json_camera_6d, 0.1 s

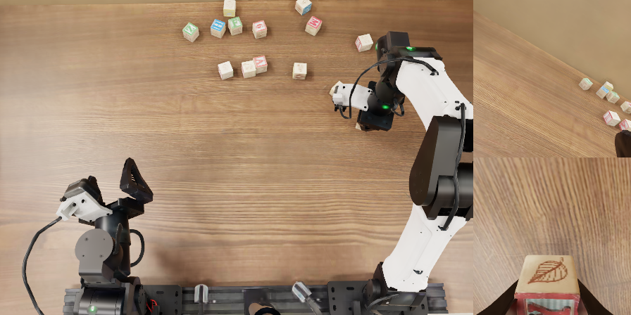R 304 -83 921, 0 34 94, 31 -90 32, 29. L -240 31 752, -17 -88 45, 86 -35 -37, 91. Camera 893, -1 -31 -95
{"right": {"position": [0.304, -0.083, 0.921], "rotation": [-0.952, -0.288, 0.103, 0.306, -0.897, 0.321], "gripper": 0.029}, "left": {"position": [-0.240, 0.031, 0.752], "rotation": [-0.480, -0.327, -0.814, 0.861, -0.351, -0.367], "gripper": 0.091}}

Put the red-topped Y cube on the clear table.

{"right": {"position": [0.308, -0.085, 0.930], "rotation": [-0.956, -0.278, 0.095, 0.293, -0.904, 0.311], "gripper": 0.000}, "left": {"position": [-0.240, 0.031, 0.752], "rotation": [-0.480, -0.326, -0.814, 0.861, -0.351, -0.368], "gripper": 0.091}}
